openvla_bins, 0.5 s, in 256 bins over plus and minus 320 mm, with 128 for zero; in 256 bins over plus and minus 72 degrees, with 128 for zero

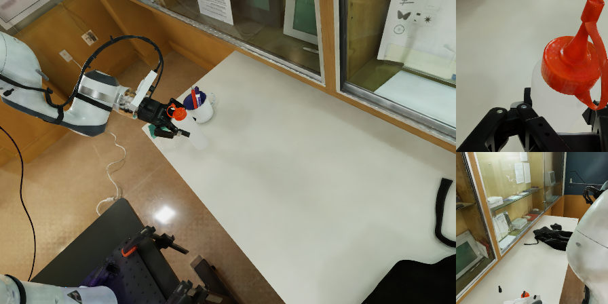R -122 -82 855, 93 36 10, -28 84 -46, 53. Camera 714, -33 -54 -78

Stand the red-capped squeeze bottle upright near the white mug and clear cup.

130 131 132 128 128 128 39
